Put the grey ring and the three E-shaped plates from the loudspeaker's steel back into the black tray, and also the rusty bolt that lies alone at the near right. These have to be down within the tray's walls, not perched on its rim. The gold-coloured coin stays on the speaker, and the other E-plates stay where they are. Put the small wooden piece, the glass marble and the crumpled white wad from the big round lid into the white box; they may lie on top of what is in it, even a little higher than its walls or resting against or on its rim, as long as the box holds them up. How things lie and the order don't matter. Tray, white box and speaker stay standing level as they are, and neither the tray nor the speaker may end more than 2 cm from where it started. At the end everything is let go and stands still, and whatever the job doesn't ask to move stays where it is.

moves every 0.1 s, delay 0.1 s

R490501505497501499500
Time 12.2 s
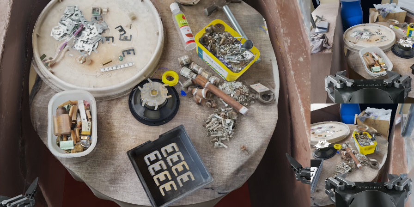C567 R588710313470557576593499538102e598669168 L420709297515557581598501481102e432662148

R479502510495502499500
R460499519493502498500
R451501524489503497500e639435584
R437512521482501495500e644436639
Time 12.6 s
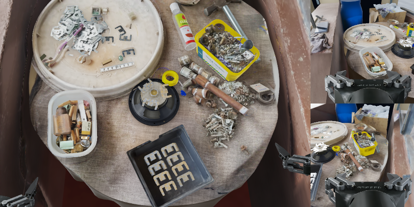C567 R579708322474561575595501532102e613668180 L420709297515557581598501481102e432662148

R427520520477502493500e613461682
R424524520474503490488e570488708
R430527518471504485488e524507713
R441529520470504480475e488507711
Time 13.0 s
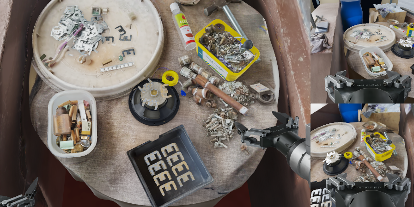C567 R550710333470571564595516527090e635667224 L420709297515557581598501481102e432662148

R443527525469504477481e452515699
R439522531470503476473e437484702
R430513536472500477481e427450699
R429507541474500477473e416425682
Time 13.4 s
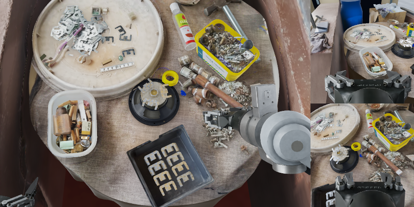C567 R531718338475586544597518519063e625668265 L420709297515557581598501481102e432662148

R434503547477502477481e406416655
R439503552481504480480e400423619
R444503554485506485488e402442578
R463519541491506492493
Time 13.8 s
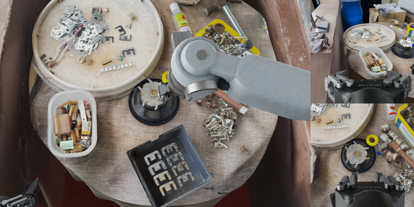C567 R505721352494599516599504514038e598653306 L420709297515557581598501481102e432662148

R478538525493505496500
R491538512495502498500
R498530505e489493504
R502515502e497488505
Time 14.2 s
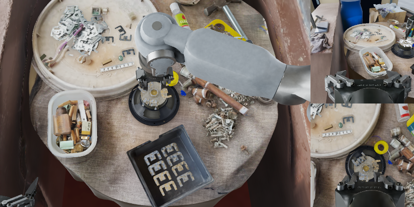C567 R499735358497600509599502510036e582650313 L420709297515557581598501481102e432662148

R504503503
R500499502
hold
hold
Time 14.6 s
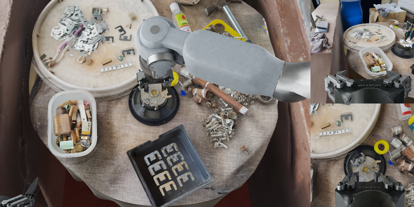C567 R499735359498600509599501510036e582648314 L420709297515557581598501481102e432662148

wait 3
R500504501
R500508502
R500511502e496493503
R500512500e496491503
R503507502
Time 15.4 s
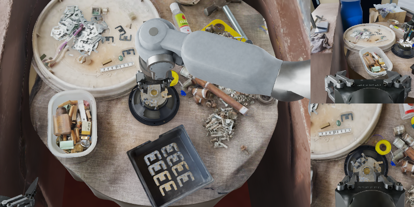C567 R499739359498600509599501510036e581647315 L420709297515557581598501481102e432662148

R502504501
R501502501500501499476
R500502500500500499476
R500502499500500500483e499494502
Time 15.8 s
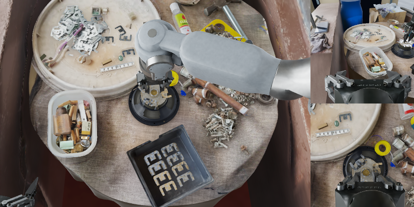C567 R499740360499600509600501509021e580646315 L420709297515557581598501481102e432662148

R501502500500500500491e500494502
R502501499500500499491
R502501499500500499491
hold
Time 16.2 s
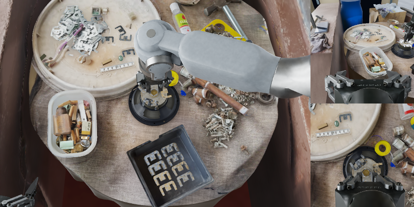C567 R499740360499600510600500509021e580644316 L420709297515557581598501481102e432662148

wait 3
R501491495
R502481491
R503480472
R505487452
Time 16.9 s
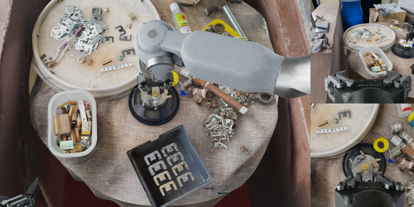C567 R501735354499600510600500508021e584643315 L420709297515557581598501481102e432662148

R506496436
R507501431
R508503430
R508503430
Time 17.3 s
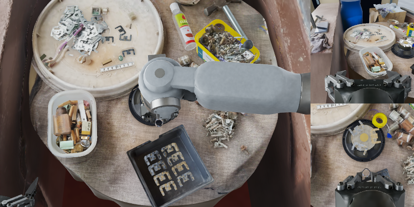C567 R503735328499600510600500508021e592645312 L420709297515557581598501481102e432662148

R509505431
R508507431
R507524447
R504540463e495512497
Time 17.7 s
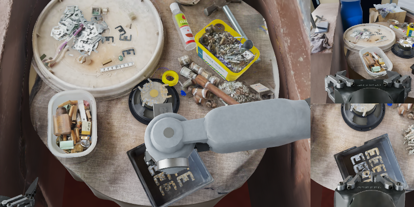C567 R506743301498600510600501509021e594650310 L420709297515557581598501481102e432662148

R503537481e493504501
R502527495
R500513503
R500504501
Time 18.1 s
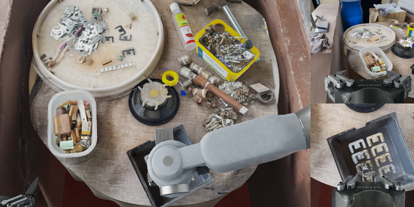C567 R507753298499600509600500509021e593653309 L420709297515557581598501481102e432662148

R499499502
R499499502
R499499502
R499499502
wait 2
R500499501500500500514
R500499500500500500513
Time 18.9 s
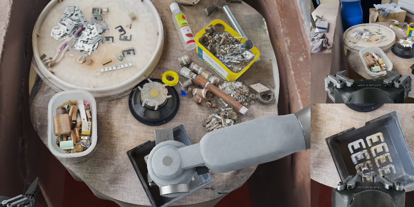C567 R506752298499600509600500509023e593653309 L420709297515557581598501481102e432662148

R500489500500500500510
R500479500e499479508
R498465506501502501500e500472510
R497457513502503500500
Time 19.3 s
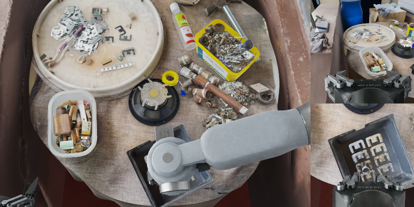C567 R506742300499600509600500507033e592647311 L420709297515557581598501481102e432662148

R493464531502508500506
R488474547503512500506
R487489556504514500514
R486498558504514500511
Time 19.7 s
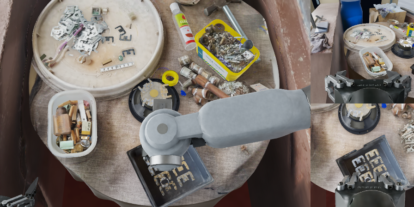C567 R502733315500599513600500494041e590642314 L420709297515557581598501481102e432662148

R487503558503515499516
R486502559503515500511
R488503553503513500508e481511501
R490503548502512500500e481513500
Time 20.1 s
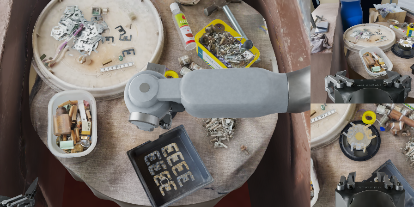C567 R497734339504598518597501474056e583642315 L420709297515557581598501481102e432662148

R493508531500507500500
R497509521
R499507509
R500503502
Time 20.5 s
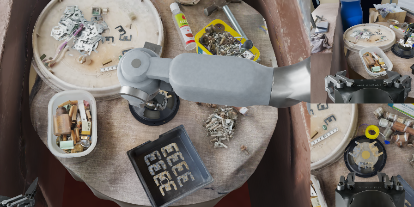C567 R496736349505598518595501469057e579645316 L420709297515557581598501481102e432662148

R500502498
R500502498
R500502498
hold
hold
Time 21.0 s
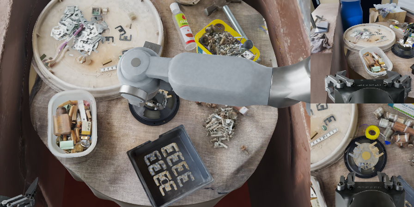C567 R496737348505598517595501469057e578646315 L420709297515557581598501481102e432662148

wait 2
R501504501
R501509501500499500500
R502511501
R502511502
R501508502
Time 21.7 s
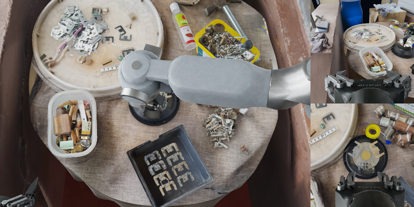C567 R496741349505598518595501470057e578647315 L420709297515557581598501481102e432662148

R501506501
R500503501500500500476e500507498
R501502501500500499476e500506498
R501500500499500500483
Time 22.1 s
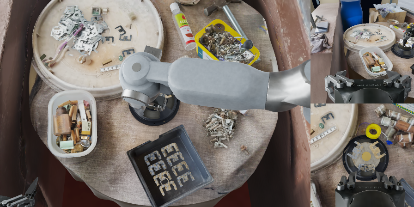C567 R496742349505598518595501470043e578648315 L420709297515557581598501481102e432662148

R500500500500500500491
R501500500500500500491
R500500500500500500491
hold
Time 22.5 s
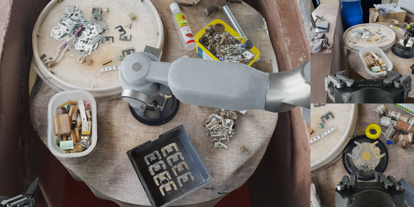C567 R496742349505598518595501470043e579648314 L420709297515557581598501481102e432662148

R501490498
R502480497
R509478482501491500490
R516482466501482500490
R523494453500476500490
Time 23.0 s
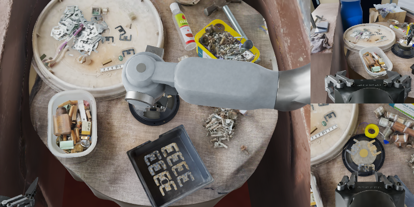C567 R499736341503598518598500482043e585646314 L420709297515557581598501481102e432662148

R524500450500475500490
R524509448499475500490
R522515450500475500490
R518529463500483500490
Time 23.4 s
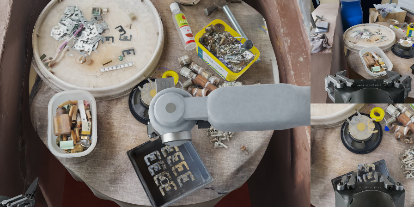C567 R509740321495598519598501521043e598645310 L420709297515557581598501481102e432662148

R511540475499490500490
R506535488499496499490e498509498
R504526496e494505501
R500512502
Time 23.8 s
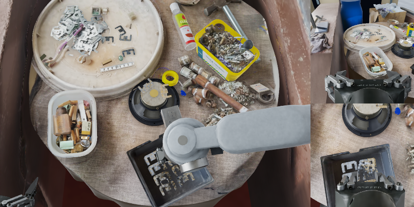C567 R511752316494598517596501527043e600648308 L420709297515557581598501481102e432662148

R501505501
hold
hold
hold
R500500501500500500514
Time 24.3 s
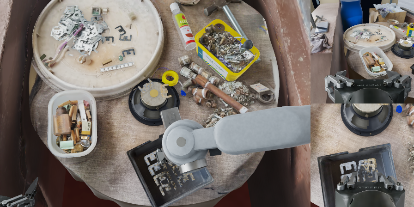C567 R511753316495598517596500527043e600648308 L420709297515557581598501481102e432662148

R500499500500500500513
R500489500500500500510
R500478500
R497463509502498501500
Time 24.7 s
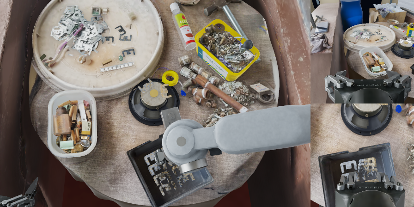C567 R511749316495598517596500527054e601645309 L420709297515557581598501481102e432662148

R495454514504496502500e507470505
R488461533509491505500e509472503
R484472547512486507500
R484488554513486507500
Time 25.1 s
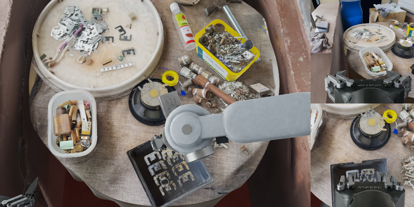C567 R506735327485595526592503540054e603638309 L420709297515557581598501481102e432662148

R484498558513487507500
R486504556512487507500e506505496
R486503557512487506500e505505497
R488506551510489505500
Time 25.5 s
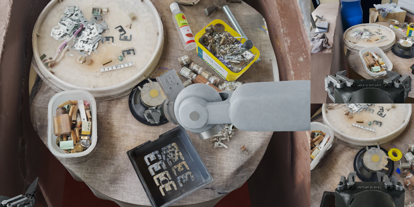C567 R497734351468586539580503560054e605637309 L420709297515557581598501481102e432662148

R488506547509490505500
R492510532504495502500
R495511522
R496506510
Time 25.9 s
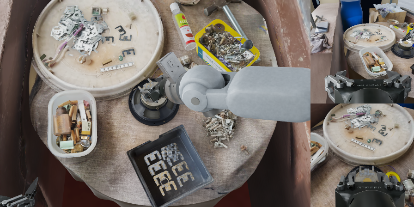C567 R493737366460582542574501567054e603638309 L420709297515557581598501481102e432662148

R500503504
hold
hold
hold
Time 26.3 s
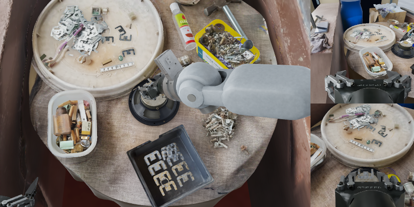C567 R493737366461582542574501567054e601639310 L420709297515557581598501481102e432662148

hold
R498504502
R496507504500499500500
R496509504
R497509505
R497507504e491495505
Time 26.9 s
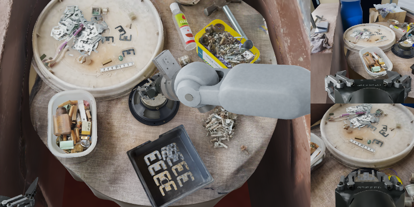C567 R491741368460582542574501567054e599639311 L420709297515557581598501481102e432662148

R498505503e492492505
R499500504501499500479
R499499503501500500479
R500498503501500500485
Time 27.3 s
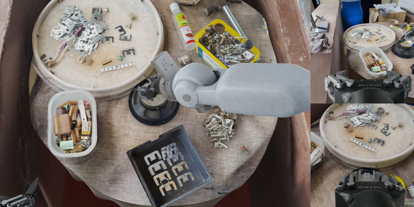C567 R491742368460582542573501568043e597638312 L420709297515557581598501481102e432662148

R500499501500500500491
R500499502500500500491
R500498502500500500491
hold
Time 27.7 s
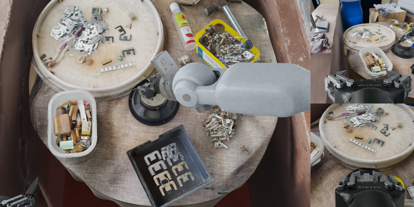C567 R491742369460582542573501568043e597638312 L420709297515557581598501481102e432662148

hold
hold
R500489498
R501478496
R506477477501498500490
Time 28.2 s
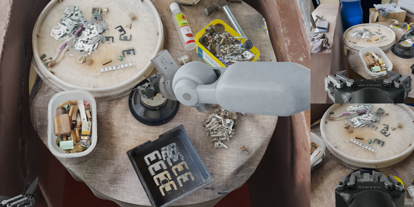C567 R491737366460582542573501568043e601636311 L420709297515557581598501481102e432662148

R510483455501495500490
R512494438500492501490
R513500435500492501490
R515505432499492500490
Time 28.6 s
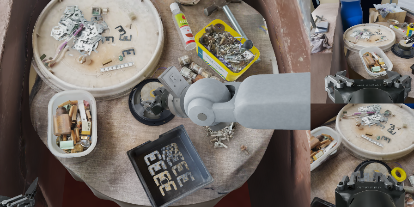C567 R496734344456581539566500575043e610634306 L420709297515557581598501481102e432662148

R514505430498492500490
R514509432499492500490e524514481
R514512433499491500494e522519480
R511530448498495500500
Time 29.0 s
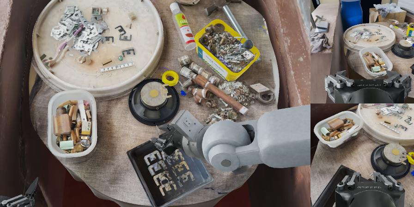C567 R500737321452581534557500582034e617637301 L420709297515557581598501481102e432662148

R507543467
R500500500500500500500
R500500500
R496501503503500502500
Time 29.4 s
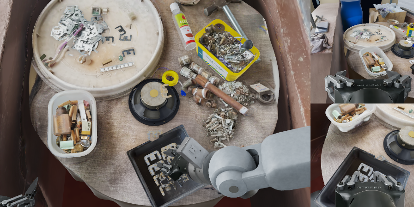C567 R500741316450580534556500583034e618642298 L420709297515557581598501481102e432662148

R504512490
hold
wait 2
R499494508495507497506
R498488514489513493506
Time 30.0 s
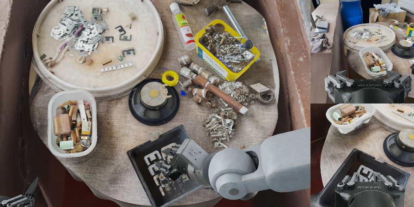C567 R502745314455584531560503580035e616642300 L420709297515557581598501481102e432662148

R493483522488516492511
R493484525488518492509
R493488527487518491512
R494491529487518491509
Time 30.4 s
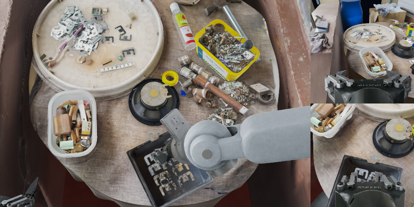C567 R501740320474594520579509560048e607641306 L420709297515557581598501481102e432662148

R494494531487519491510
R495497530487519490506e462488518
R495501530487519490500e460492516
R496505530487519490500
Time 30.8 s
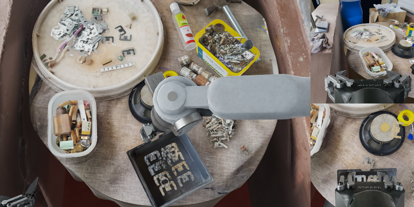C567 R500740330493600501595507531056e591640314 L420709297515557581598501481102e432662148

R498514524487518491500
R498521519489517491500
R501527509494510494500e481534494
R498528499497503499500
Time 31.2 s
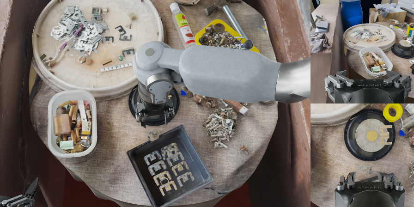C567 R500748336501599489599500513056e581645315 L420709297515557581598501481102e432662148

R500517497
R499505499
R500501500
hold
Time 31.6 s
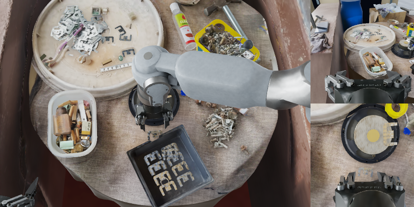C567 R499751335501599488599500513056e579649314 L420709297515557581598501481102e432662148

hold
R500506499
R500511498
R501514496
R501514496
R501510498e501512495
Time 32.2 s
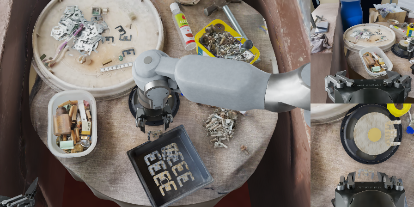C567 R500756334501599489599500513056e579652313 L420709297515557581598501481102e432662148

R500507499e501511496
R499504499500501501477
R500502499500500500477
R503502499500500499484
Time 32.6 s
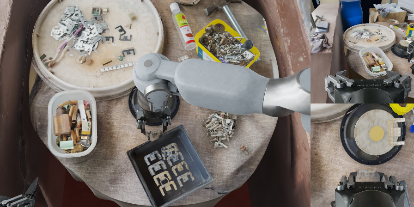C567 R499757334500599489599501513043e579654312 L420709297515557581598501481102e432662148

R504503499500500499491
R504503499500500499491
R504503499500500499491
R503502499
R503502499
R503502499
R503502500
R503502500
R503502499
R503502499
R503502500
R503502500
R502491503
R502480507
